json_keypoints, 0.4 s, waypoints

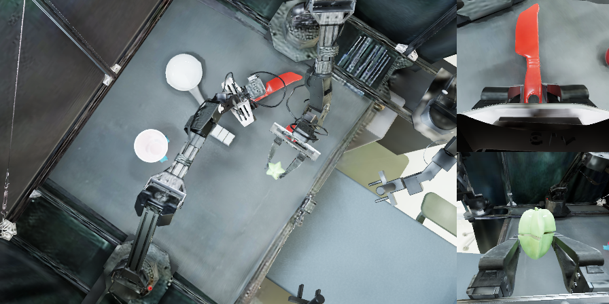R -167 -15 207, 2 100 -7, 100 -2 1, 39. L 5 -188 35, -31 -56 -77, -88 48 1, 23. Camera -99 117 1417, 5 -9 -99, -83 -55 0
{"right": {"points": [-169.1, -134.2, 215.7, -196.9, -14.1, 207.1, -137.6, -15.0, 207.5]}, "left": {"points": [42.2, -121.1, 127.2, -14.1, -177.4, 34.9, 23.3, -198.1, 34.6]}}

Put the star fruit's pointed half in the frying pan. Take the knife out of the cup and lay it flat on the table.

{"right": {"points": [-169.1, -134.3, 218.4, -177.5, -14.4, 211.3, -157.5, -14.7, 211.4]}, "left": {"points": [37.3, -121.5, 123.7, -9.5, -183.5, 31.6, 8.0, -193.3, 31.5]}}
